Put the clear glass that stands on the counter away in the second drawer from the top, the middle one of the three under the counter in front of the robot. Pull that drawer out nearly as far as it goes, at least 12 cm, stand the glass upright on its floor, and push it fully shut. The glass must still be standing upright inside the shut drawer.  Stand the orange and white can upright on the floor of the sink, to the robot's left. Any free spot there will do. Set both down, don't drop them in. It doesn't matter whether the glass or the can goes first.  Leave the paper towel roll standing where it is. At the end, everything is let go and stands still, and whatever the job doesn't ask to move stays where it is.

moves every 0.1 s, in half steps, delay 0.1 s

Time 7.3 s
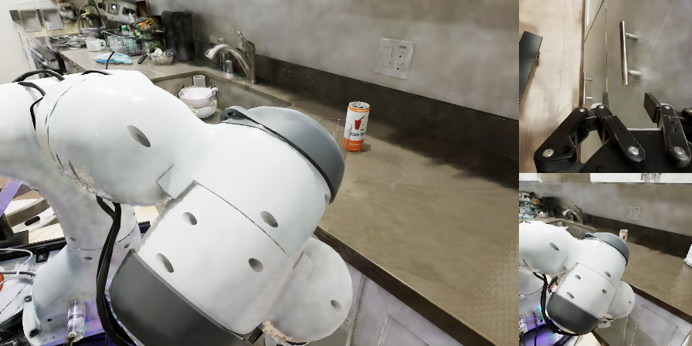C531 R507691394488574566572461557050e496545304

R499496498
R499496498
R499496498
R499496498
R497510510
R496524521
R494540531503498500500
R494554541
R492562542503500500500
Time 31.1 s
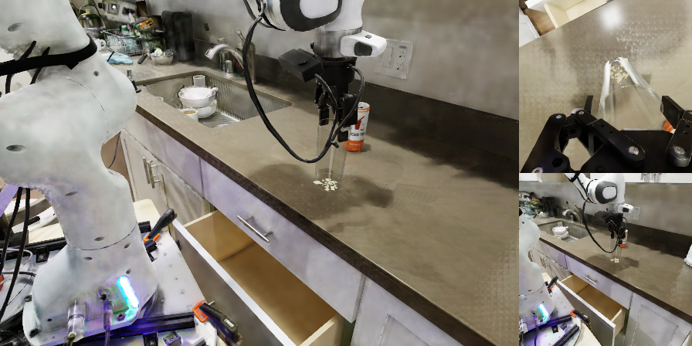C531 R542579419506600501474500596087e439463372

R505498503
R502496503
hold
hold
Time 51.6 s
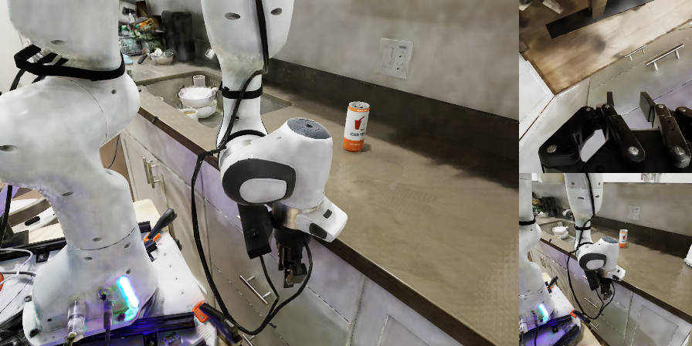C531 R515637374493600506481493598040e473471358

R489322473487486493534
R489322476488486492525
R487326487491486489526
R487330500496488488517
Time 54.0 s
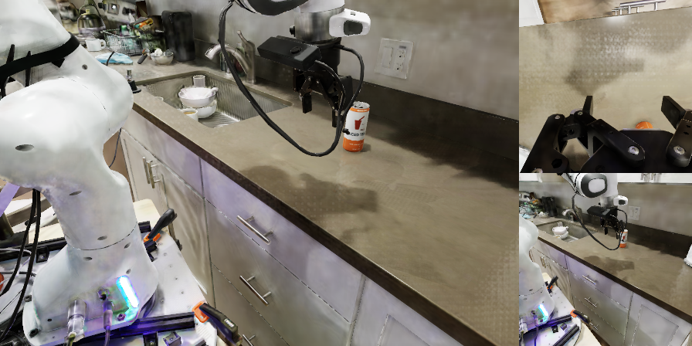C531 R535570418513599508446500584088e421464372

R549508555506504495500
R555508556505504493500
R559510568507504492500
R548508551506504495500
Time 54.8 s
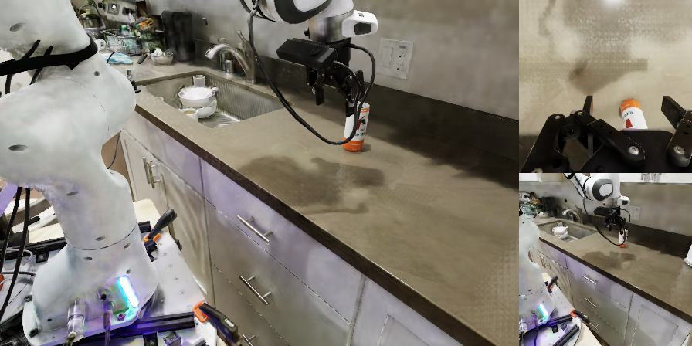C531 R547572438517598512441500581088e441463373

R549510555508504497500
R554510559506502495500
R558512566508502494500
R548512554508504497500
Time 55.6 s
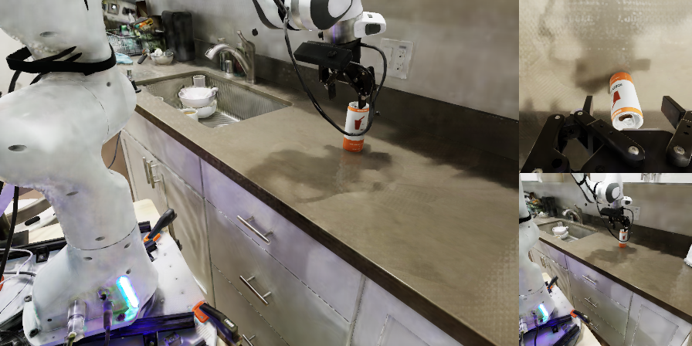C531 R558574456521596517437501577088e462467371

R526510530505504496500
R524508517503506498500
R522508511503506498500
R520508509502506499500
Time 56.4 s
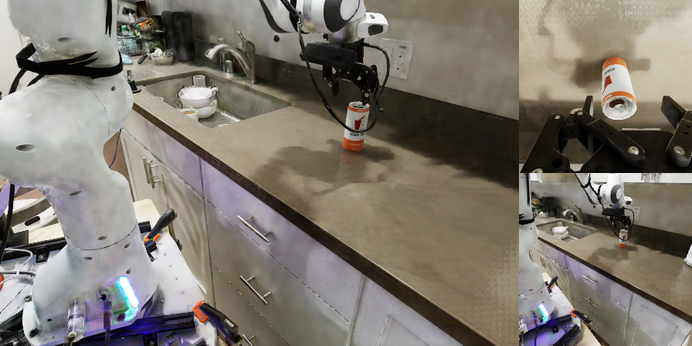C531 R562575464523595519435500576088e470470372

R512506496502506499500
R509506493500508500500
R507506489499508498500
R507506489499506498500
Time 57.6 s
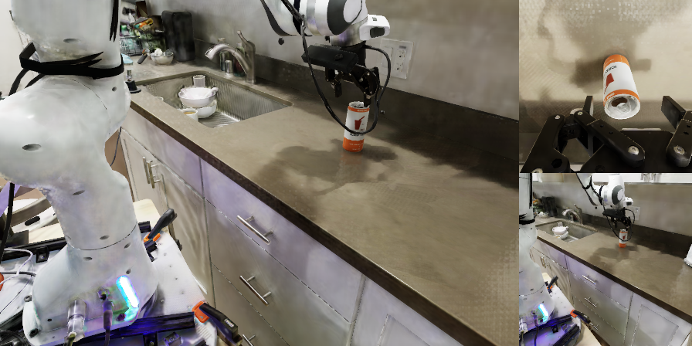C531 R564576464523595519437500578088e472471373

R496498495
R498500497
R496500495
R495502497
R495504497
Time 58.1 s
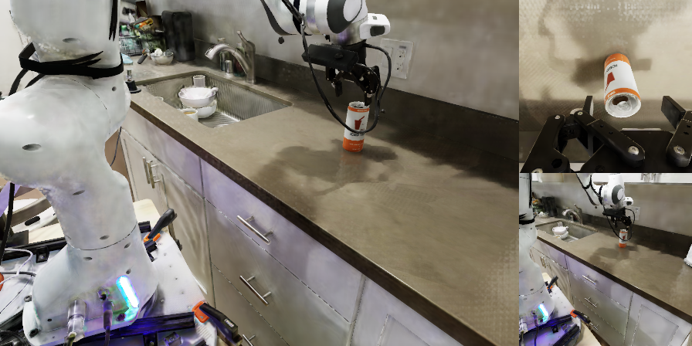C531 R564575464524595519437500578088e471471373

R498502497
hold
hold
R508512507
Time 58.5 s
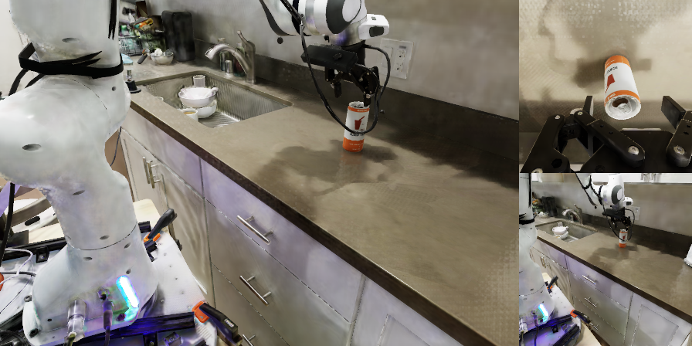C531 R564575464524595518437501578088e471471373

R514524512
R523538520
R528548529
R533554535
R538554541
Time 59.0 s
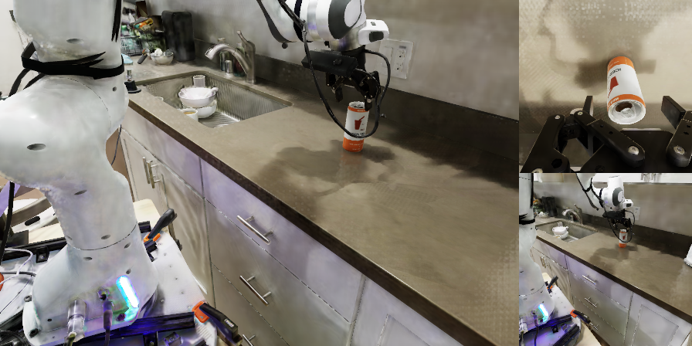C531 R565579464525595517438503578088e473472374

R540550540
R538544539
R530532532
R524522527
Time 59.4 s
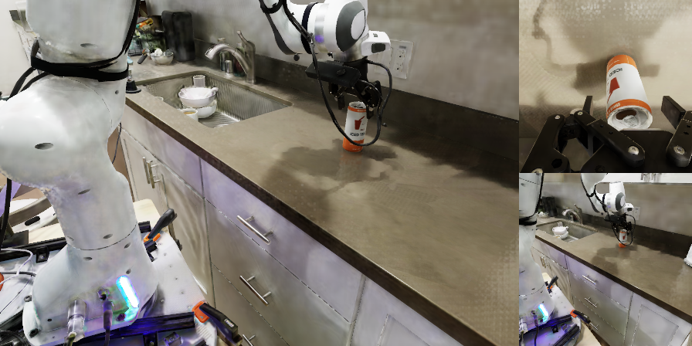C531 R568585467525595517437502578088e479476375

R520512522
R518508519
R516508518
R515508516
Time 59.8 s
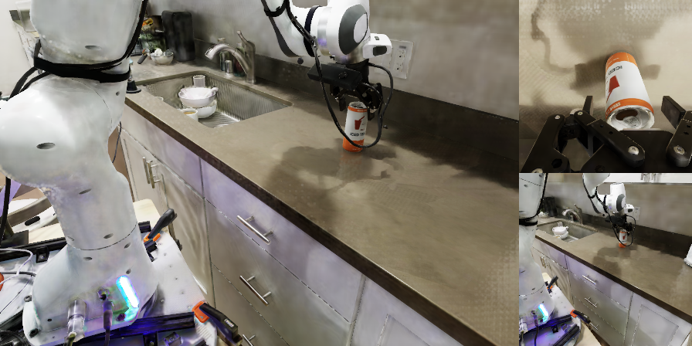C531 R569586468525595518437501578088e481477376

R513510513
R509508508
R505506503
hold
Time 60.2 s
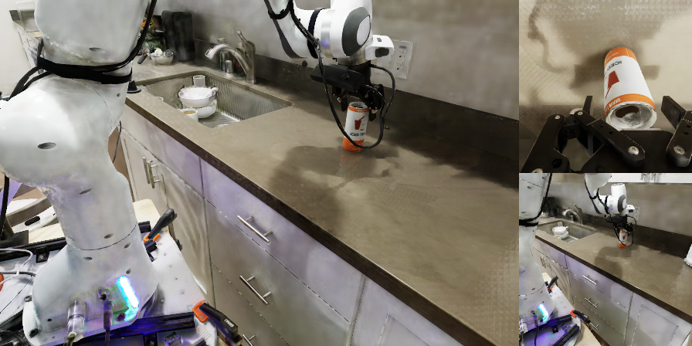C531 R571587470524595519437500578088e483479376

hold
R496496495
R495496494
R495496494
R495496494
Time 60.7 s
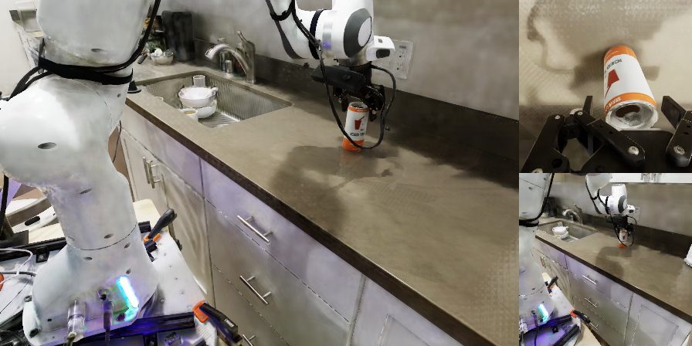C531 R572588470524595519437500578088e484480376

R496496495
R496496495
R498496497
R498496497
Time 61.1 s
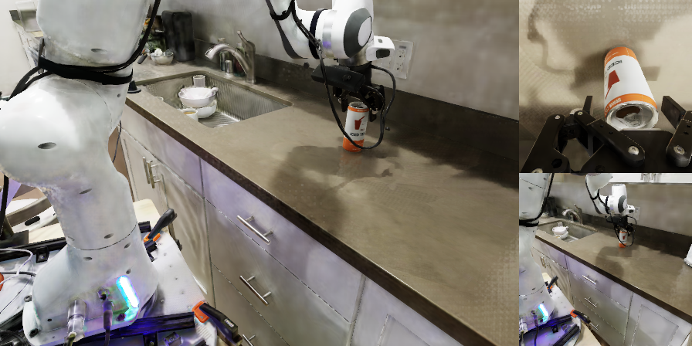C531 R571588470524595519437500578088e484480376

R496498498
R496500498
R496502498
R496502498
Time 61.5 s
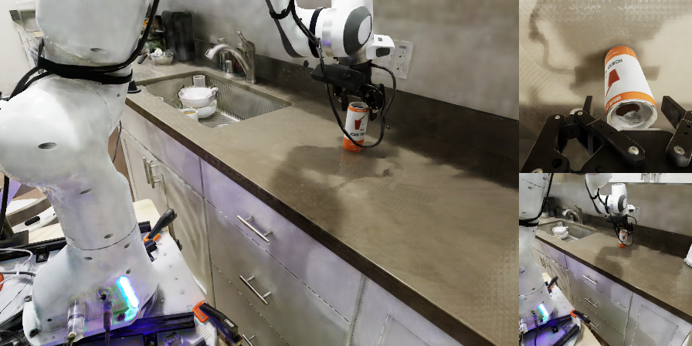C531 R571587470524595519437501578088e483479376

R498502497
R498502497
R498502497
hold
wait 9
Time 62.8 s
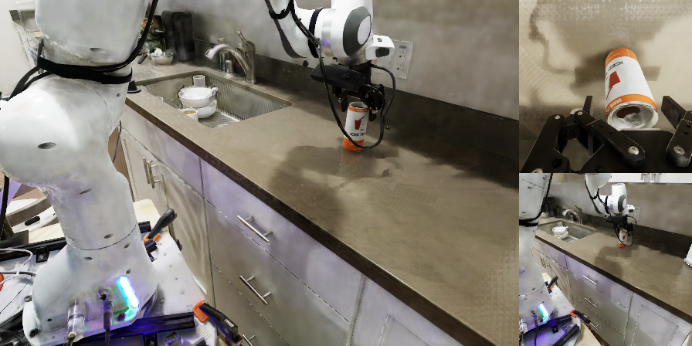C531 R571587469524595518437501578088e483479376

hold
R500500503503500500460
R500498503503500500460
R498498501503500500460
R497498502503500500460
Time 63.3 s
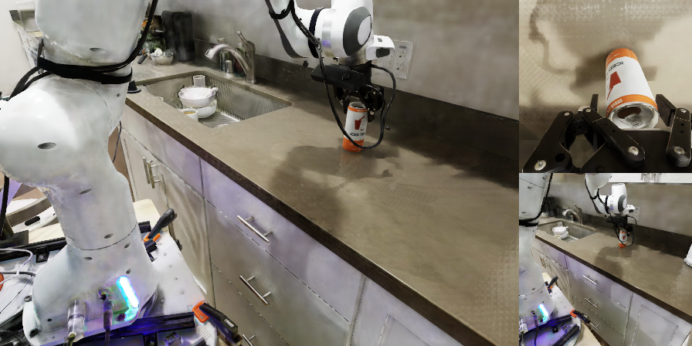C531 R571588469524595518437501578070e483479376

R497498502502500499460
R497498502500498500460
R497496502500498500460
R497496502500498500460
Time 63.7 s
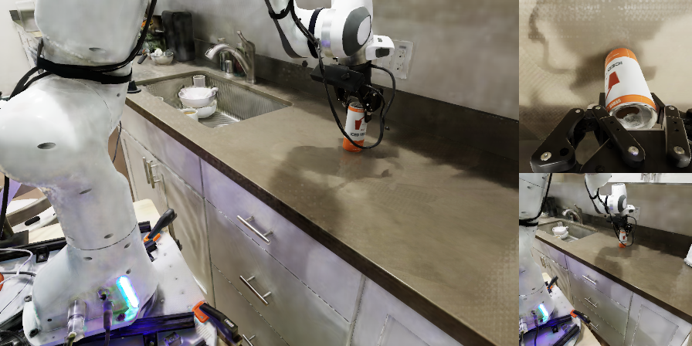C531 R571587469524595519438500578058e483479376

R488480494
R480464488
R454434483
R434408481
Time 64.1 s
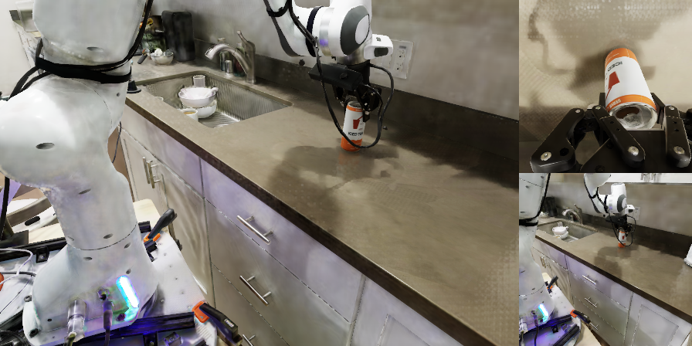C531 R569586469523595519438499578058e481477376

R408418519498496497490
R390438557495494497490
R378466591495494497490
R377484613497496500490
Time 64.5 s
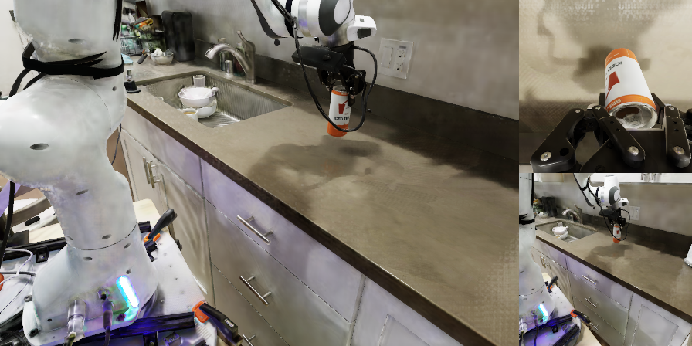C531 R556576474523595521436499577058e471472375

R385492622
R396494623496498498490
R404492627
R412492636496498498490
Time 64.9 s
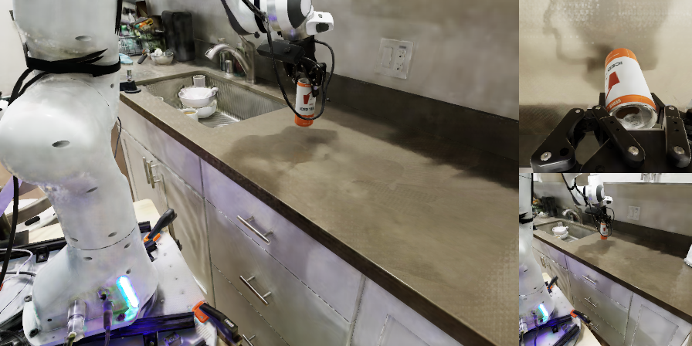C531 R535576491522595521434498575058e467471381

R417494643
R420496647499498498490
R422500649
R423502651499498498490
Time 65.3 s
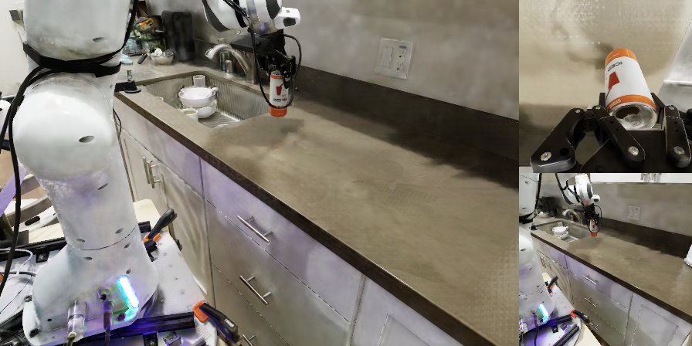C531 R516575510522595522432499573058e467474389

R421502652
R423504653498500497490
R421504655498500497490e517592614
R422506656e506602620
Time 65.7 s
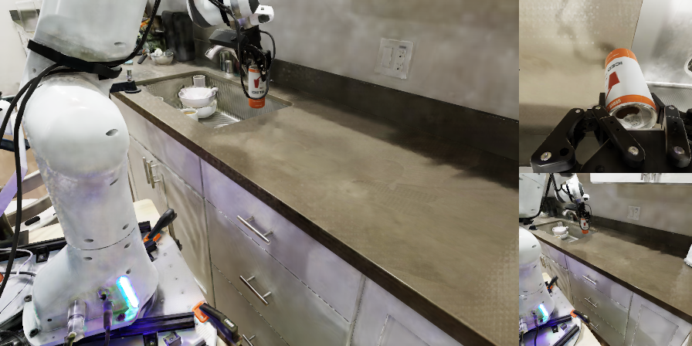C531 R499575529521595522429499571058e467481400

R434508645499502498490
R443510634
R468512607
R488512584498504497490
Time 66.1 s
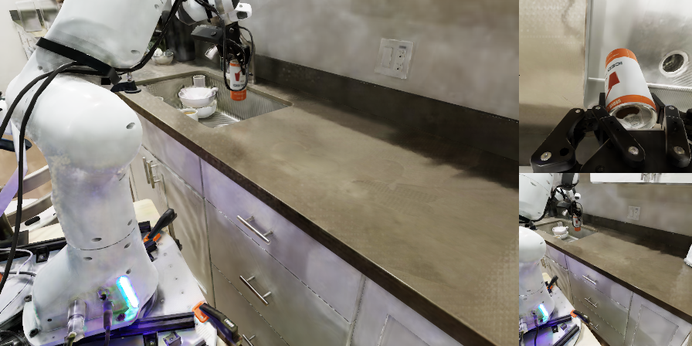C531 R483575547520595523428498569058e466490413

R509510557498506497490
R521508537496506495490
R529506523498506494490
R531504516498506494490
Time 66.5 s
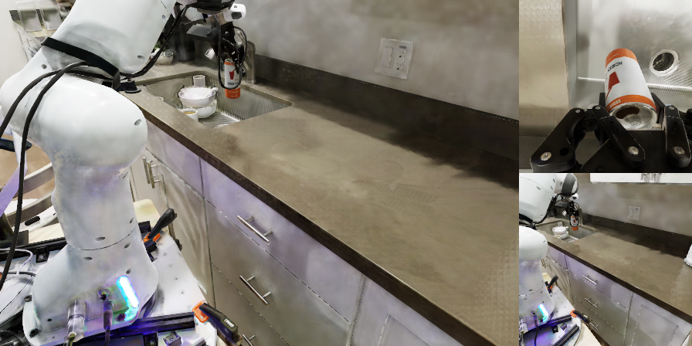C531 R479576554518596523428497569058e465497419

R527504512498504494490
R524506511497504492490
R520504512498504494490
R516498513
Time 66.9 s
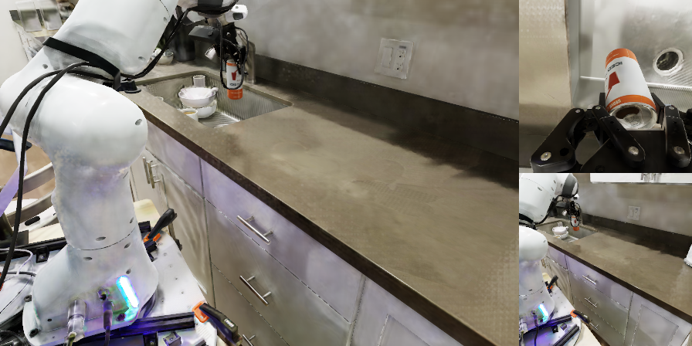C531 R481577554520596521428500570058e465498421

R512492511
R508490507
R504492502
R500496497
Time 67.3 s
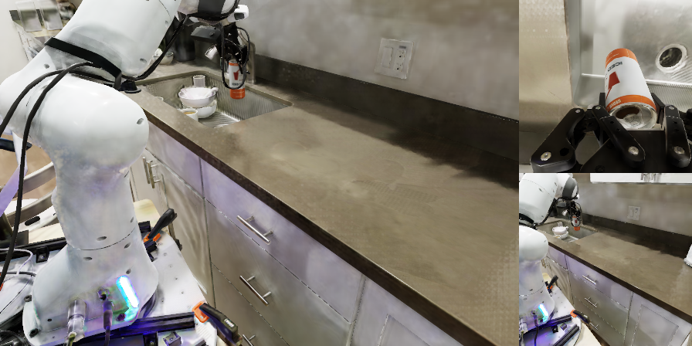C531 R483577556522595521429500571058e464500422

R498500497
R498502497
R498502497
R499502496
R499502496
R499502496
R499502496
R499502496
R499500496
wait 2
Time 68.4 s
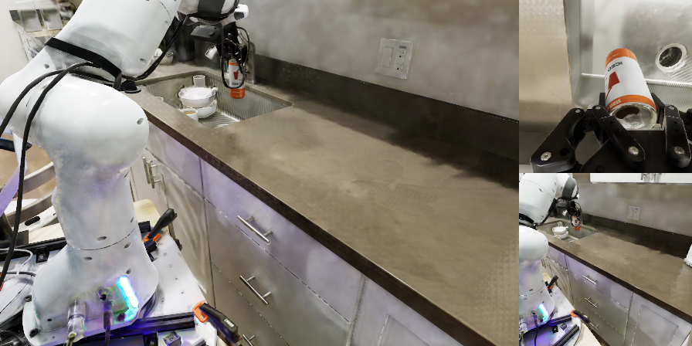C531 R483577556522595521429500571058e464501422

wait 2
R502518499
R502538499
R503574500
R502604506
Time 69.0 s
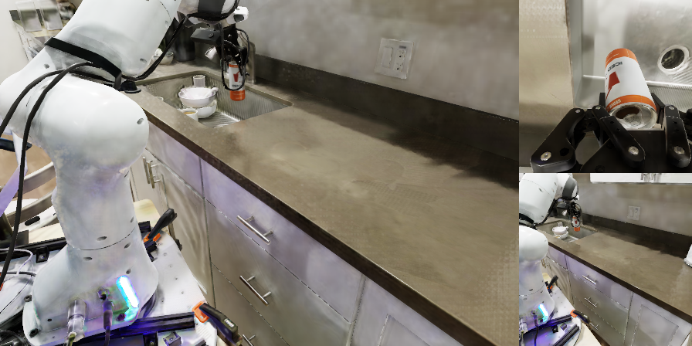C531 R483579555522595520430502571058e465501422

R500632513
R497646515505498503490
R497652518505498503490
R495650519505498503490
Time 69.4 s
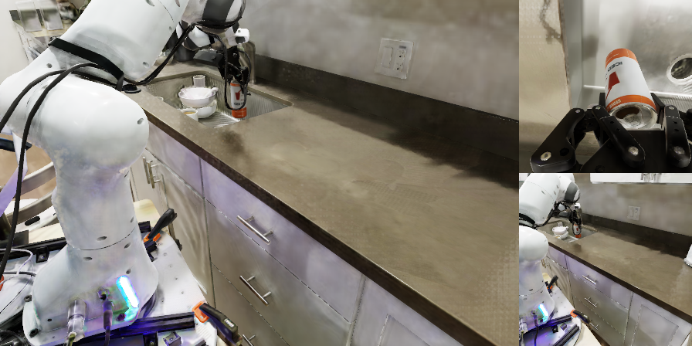C531 R484598554523596519430503571058e466506425

R493646521
R493642523506498501490
R494624525506498501490
R495608529506500501490
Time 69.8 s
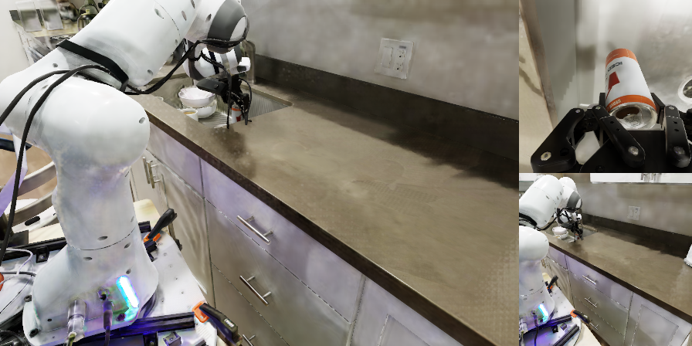C531 R484620552522596518429503571058e468515428

R498580532507500502490
R498558532508500501490
R498540532507500499490
R498532530507500499490
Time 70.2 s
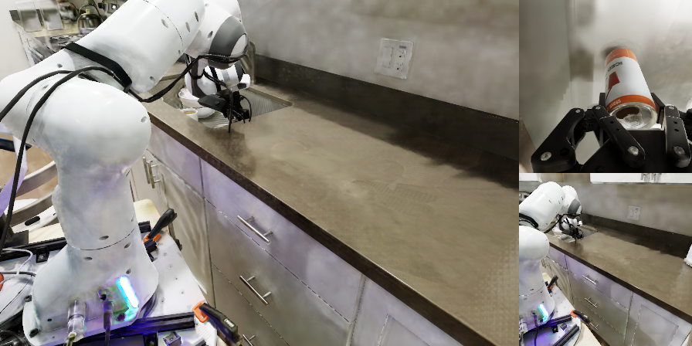C531 R484632552521596519429502571058e468523431

R498522530507500499490
R497514528506500501490
R498510527
R497508525
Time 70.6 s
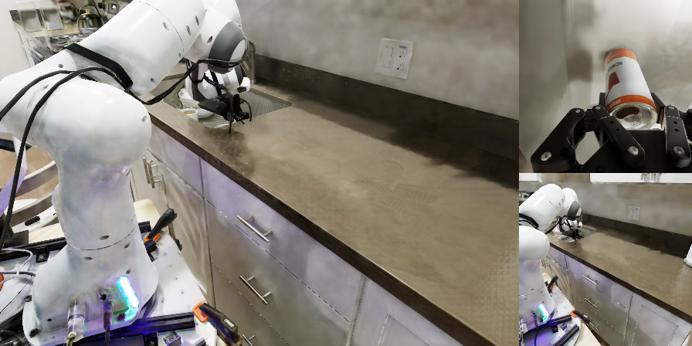C531 R484635553522596519429502571058e468525432

R497508522
R496508521
R497508518
R498508514
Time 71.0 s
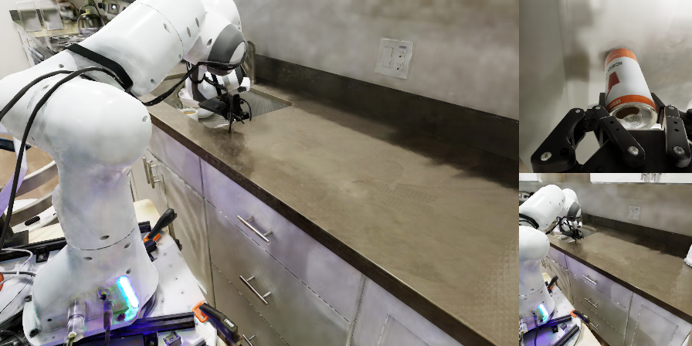C531 R484635555522596520430501571058e467526432

R500504510
R501504504
R500504500
R500504497
